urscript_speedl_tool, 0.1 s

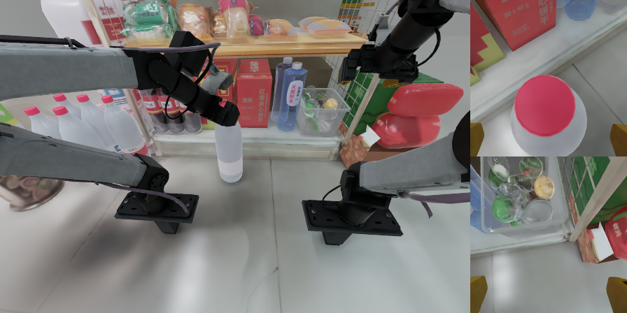R 336 168 469, 16 77 62, 97 1 -26, 88. L -50 251 473, 47 69 55, 76 0 -65, 90. Camera 549, -2 67 74, 100 4 0

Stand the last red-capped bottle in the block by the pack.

speedl(in_tool([0.000, 0.000, 0.000, 0.00, 0.00, 0.00]), a=5) # right
rq_move(14) # right
speedl(in_tool([-0.044, 0.000, 0.093, -0.02, -0.06, -0.02]), a=5) # left
rq_move(13) # left
